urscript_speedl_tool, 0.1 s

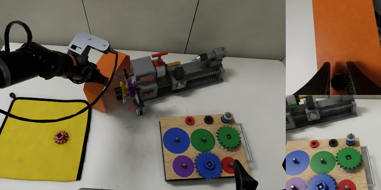R 237 441 96, -8 50 86, 100 7 5, 100. L -148 530 396, 27 82 51, 88 0 -48, 14. Camera 708, 0 86 51, 100 0 0

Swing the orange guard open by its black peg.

speedl(in_tool([0.000, 0.000, 0.000, 0.00, 0.00, 0.00]), a=5) # right
rq_move(0) # right
speedl(in_tool([0.061, -0.122, 0.039, -0.21, -0.02, 0.26]), a=5) # left
rq_move(224) # left
